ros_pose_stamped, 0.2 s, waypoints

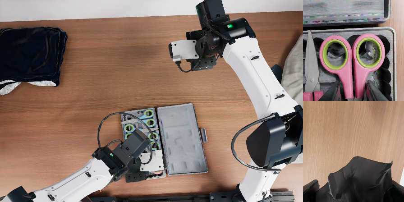R 443 -110 206, 34 21 -92, 92 11 37, 68. L 127 50 38, 3 -40 -91, -100 -8 1, 27. Camera 29 33 896, 36 -1 -93, -4 -100 0
right_pose: {position: {x: 0.4426, y: -0.1097, z: 0.2059}, orientation: {x: 0.638, y: 0.742, z: 0.194, w: 0.064}}
right_gripper: {position: 0.0677}
left_pose: {position: {x: 0.1271, y: 0.0502, z: 0.0376}, orientation: {x: 0.720, y: -0.663, z: 0.150, w: 0.142}}
left_gripper: {position: 0.0269}

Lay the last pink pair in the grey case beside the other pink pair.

right_pose: {position: {x: 0.4426, y: -0.1092, z: 0.2060}, orientation: {x: 0.637, y: 0.742, z: 0.199, w: 0.059}}
right_gripper: {position: 0.0277}
left_pose: {position: {x: 0.1268, y: 0.0501, z: 0.0378}, orientation: {x: 0.716, y: -0.666, z: 0.152, w: 0.141}}
left_gripper: {position: 0.0346}
